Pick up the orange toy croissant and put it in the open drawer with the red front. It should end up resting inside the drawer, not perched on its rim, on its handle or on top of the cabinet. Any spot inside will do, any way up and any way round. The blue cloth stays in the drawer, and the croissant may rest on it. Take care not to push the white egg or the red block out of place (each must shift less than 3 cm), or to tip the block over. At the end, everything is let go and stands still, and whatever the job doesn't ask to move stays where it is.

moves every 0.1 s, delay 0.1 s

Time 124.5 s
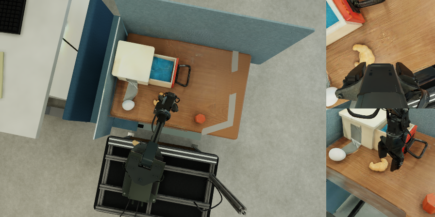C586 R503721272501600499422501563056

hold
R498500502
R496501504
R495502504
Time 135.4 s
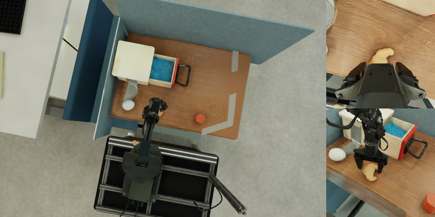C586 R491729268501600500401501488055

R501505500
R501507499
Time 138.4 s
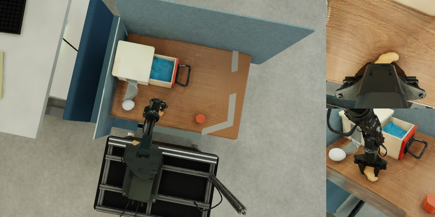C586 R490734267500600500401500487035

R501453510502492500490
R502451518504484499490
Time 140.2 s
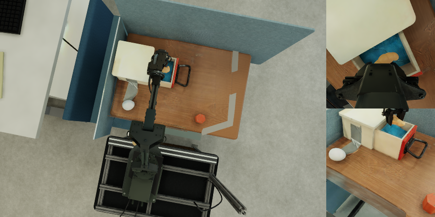C586 R495710308499600499435498424035

R499515504
R499513502
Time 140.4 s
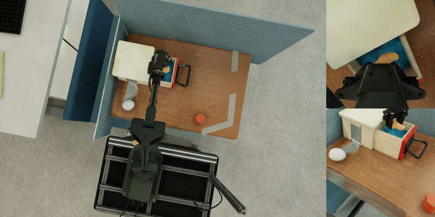C586 R496713309499600499436499423035

R499513501
R499512500
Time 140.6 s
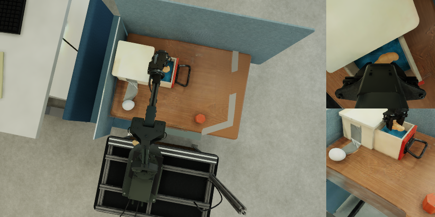C586 R496715310499600500436499423035

R499510500
R499509501
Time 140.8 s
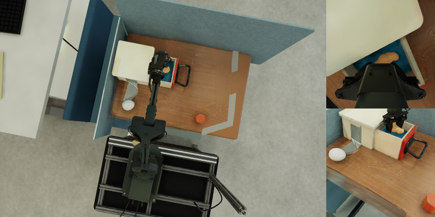C586 R496717310499600500436499423035

R499509501
R499509501
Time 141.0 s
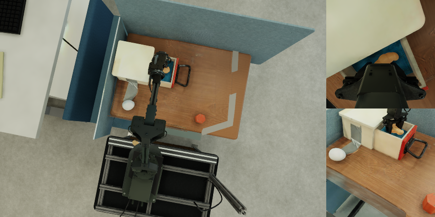C586 R496719310499600500436499423035

R499507500
R499505500
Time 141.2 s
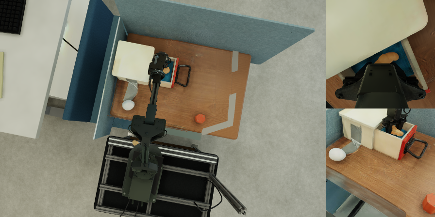C586 R496720310499600500436499423035

R499503500
R499502501
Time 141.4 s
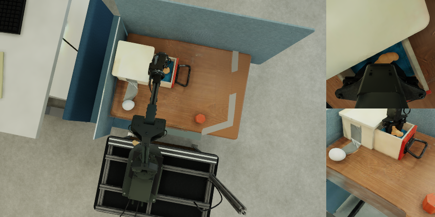C586 R496721310499600500436499423035

R499502501
R499502500
R498501501
hold
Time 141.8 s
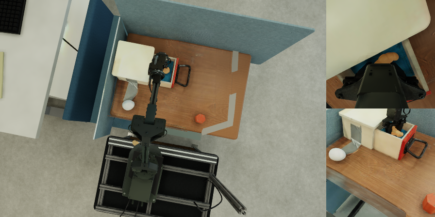C586 R496721310499600500436500423035

hold
hold
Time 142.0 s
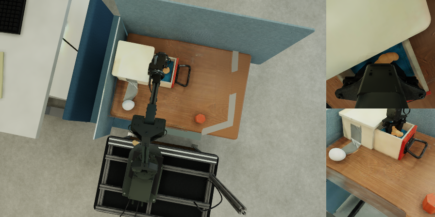C586 R496721310500600500436500423035

R500501500500500500514
R500501500500500500511
R500501500500500500508
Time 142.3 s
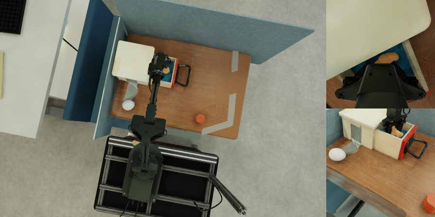C586 R496721310500600500437500423040

hold
hold
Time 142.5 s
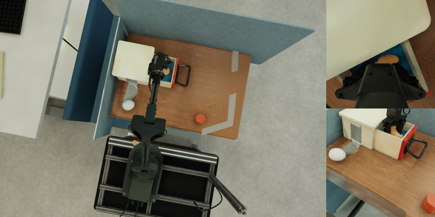C586 R496721310500600500437500423044

hold
R500483499
R499466499
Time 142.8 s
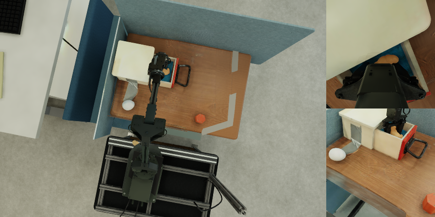C586 R496721310500600500437500423044

R499456496
R500449496
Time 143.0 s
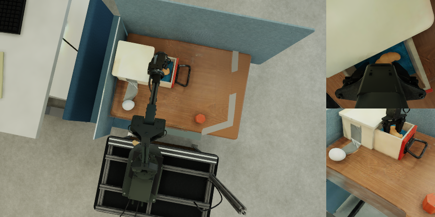C586 R495717308499600496437496422044

R499456485503501500512
R498466477503500500512
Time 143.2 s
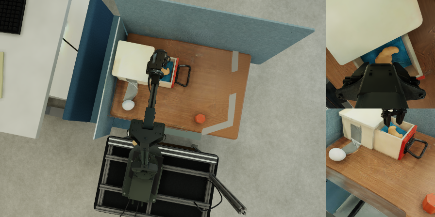C586 R495708307499600498437497422047

R497475468501500500506
R496481466
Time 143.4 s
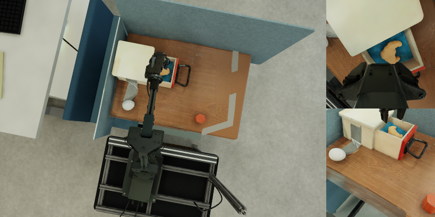C586 R494703302499600498437498422055

R497484469
R498487481
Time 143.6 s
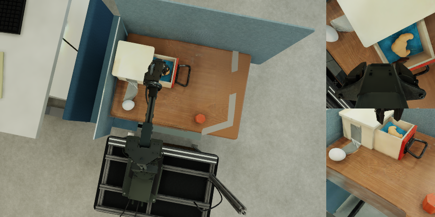C586 R493701295499600496437496422055

R499489486503501500500
R499491485503501500500
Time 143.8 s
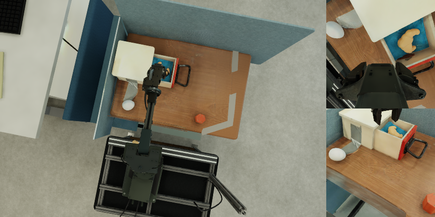C586 R492700291499600496437496422055

R498491485
R499490489
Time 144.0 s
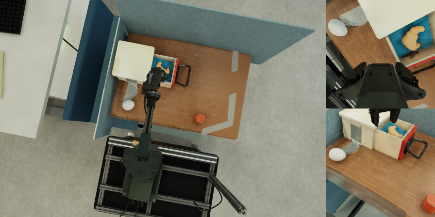C586 R492699288499600496437496422055

R499492491
R499493492
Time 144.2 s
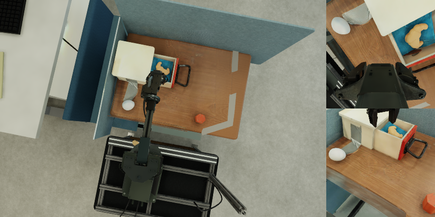C586 R492698285499600496437497422055

R499493493
R499494494
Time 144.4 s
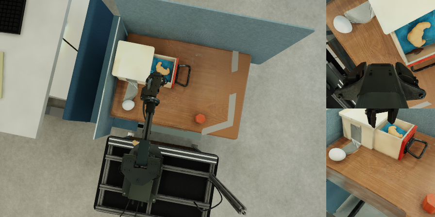C586 R492698284499600496437497422055

R499493494
R499494494
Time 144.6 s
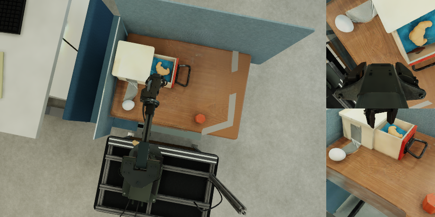C586 R491698282499600497437497422055

R499494497
R500495500
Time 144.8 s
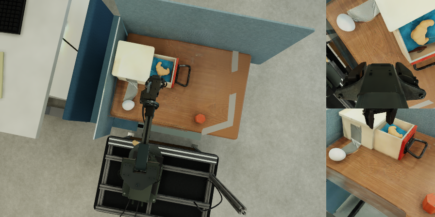C586 R491698281499600497437497422055

R500495500
R500495500
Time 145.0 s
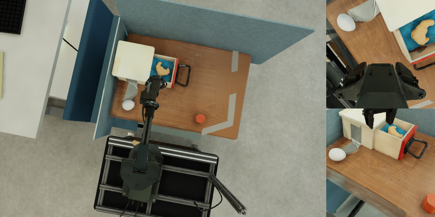C586 R491697281499600497437497422055

R500496500
R500496500
R500496500
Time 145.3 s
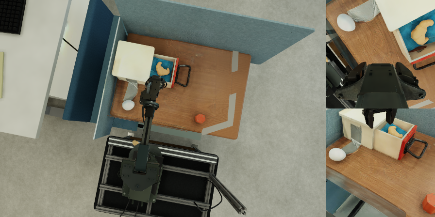C586 R491697281499600497437498422055

R500498500
hold
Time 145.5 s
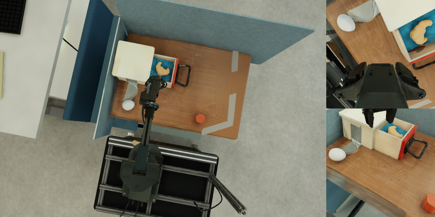C586 R491696281499600498437498422055

hold
hold
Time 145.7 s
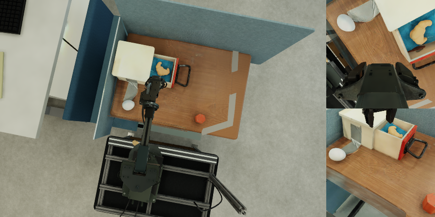C586 R491696281499600498437498422055

hold
hold
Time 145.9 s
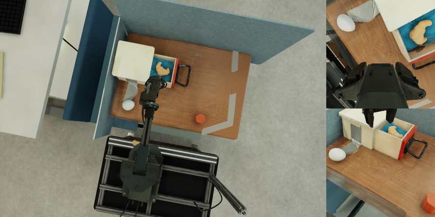C586 R491696281499600498437498422055

hold
hold
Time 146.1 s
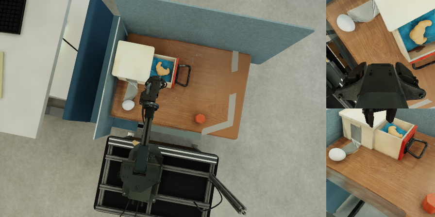C586 R491696281499600499437498422055

hold
hold
